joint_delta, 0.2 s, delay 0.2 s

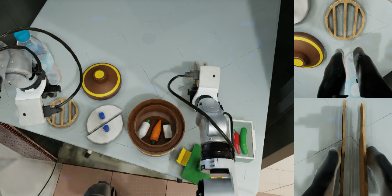R joints -47 -12 3 43 15 39 -5, 456 -145 20, 79 1 -62, 1 -100 0, 28. L joints -90 51 -98 60 37 -75 -27, 343 237 113, 15 3 -99, -22 97 0, 11. Camera 88 -32 681, 43 5 -90, 11 -99 0

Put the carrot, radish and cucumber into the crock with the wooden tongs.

R490513505557489432507498 L500500500500500500500499
